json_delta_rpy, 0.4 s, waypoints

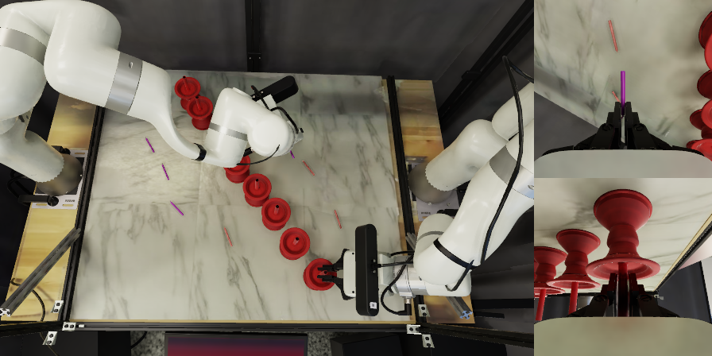R -268 -193 95, 5 79 -62, -100 7 1, 11. L 62 -97 138, 41 -18 -89, -36 87 -34, 3. Camera -341 -27 947, 35 -3 -94, 1 -100 3

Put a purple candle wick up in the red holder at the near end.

{"right": {"position": {"x": -0.3, "y": -0.1, "z": 0.0}, "rotation": {"roll": -0.2, "pitch": -0.4, "yaw": 0.2}, "grip": 0.10}, "left": {"position": {"x": -105.1, "y": -16.4, "z": 22.1}, "rotation": {"roll": -0.4, "pitch": -23.2, "yaw": -21.1}, "grip": 0.00}}
